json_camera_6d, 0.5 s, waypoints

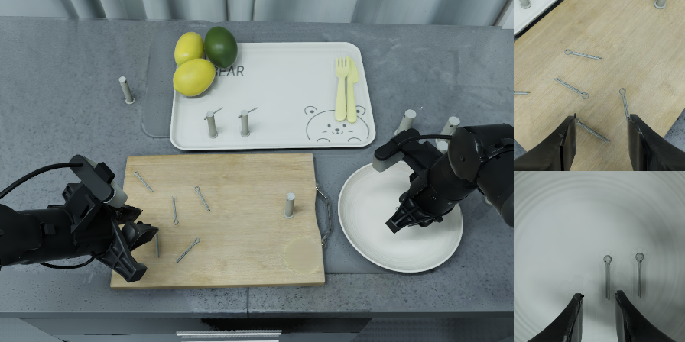R 242 64 726, -7 41 91, 79 -53 30, 20. L -158 73 633, 49 3 87, 67 62 -40, 31. Camera 705, -1 -51 -86
{"right": {"position": [0.242, 0.064, 0.726], "rotation": [-0.605, -0.744, 0.284, 0.793, -0.532, 0.297], "gripper": 0.020}, "left": {"position": [-0.158, 0.073, 0.633], "rotation": [0.556, -0.782, -0.283, 0.674, 0.623, -0.397], "gripper": 0.031}}

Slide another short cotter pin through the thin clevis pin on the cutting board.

{"right": {"position": [0.251, 0.066, 0.728], "rotation": [-0.618, -0.719, 0.319, 0.786, -0.558, 0.265], "gripper": 0.020}, "left": {"position": [-0.160, 0.051, 0.630], "rotation": [0.476, -0.779, -0.408, 0.695, 0.618, -0.368], "gripper": 0.032}}
